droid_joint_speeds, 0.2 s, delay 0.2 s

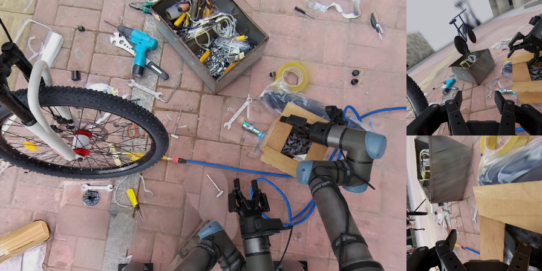R joints -91 -110 -116 -20 132 36, 595 -274 160, 35 65 -68, -32 -60 -74, 87. L joints -145 -108 -123 17 146 0, 393 -102 269, 95 7 -30, -8 -88 -47, 65. Camera 424 33 1199, 13 0 -99, -2 -100 0

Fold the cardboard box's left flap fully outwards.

[0.05, 0.05, 0.04, -0.06, -0.02, 0.05, 0.00, 0.00, 0.00, 0.00, 0.00, 0.00, 0.00, 0.26]
